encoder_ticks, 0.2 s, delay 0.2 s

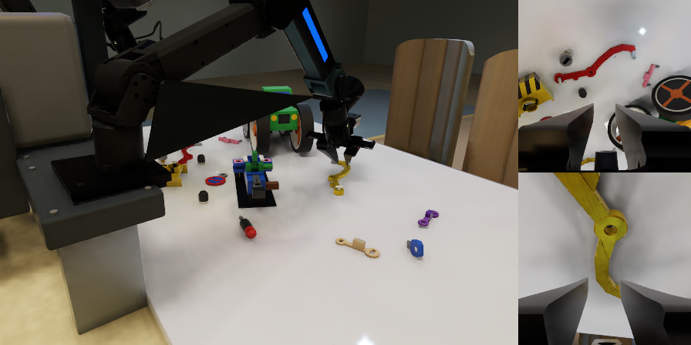R joints 10 158 113 -14 -3 -8, 584 -138 42, 46 16 -87, -31 95 1, 29. L joints 10 64 30 -28 6 65, 248 277 224, 42 -1 -91, 77 54 35, 23. Camera -146 -737 383, 56 74 -37, 79 -61 0
2164,3844,3331,1885,2010,1953,29,2161,2777,2384,1725,2115,2785,23

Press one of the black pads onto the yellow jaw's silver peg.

2163,3871,3358,1888,2011,1956,30,2161,2777,2384,1726,2115,2785,23
